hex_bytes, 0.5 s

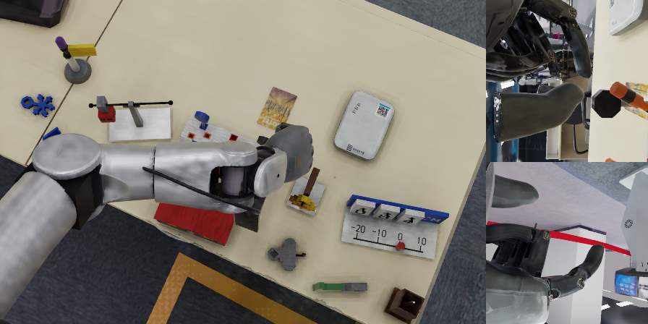R 384 1063 -4, 26 91 31, 21 -37 91, 60, tips -69 126 35, -20 212 74, -19 121 31, -40 123 35, -59 115 34. L 49 1103 333, -37 68 64, -92 -35 -16, 14, tips 45 -121 81, 40 -144 117, 16 -111 61, -1 -116 67, -23 -112 66. Camera 1228, 0 96 28, 100 0 0

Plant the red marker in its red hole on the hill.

9208748AC8DAB2877EA8290B91E7F48666118878008008008008008008008008008008008007F97F6801CA2800800800800800800800800800800800800800800800
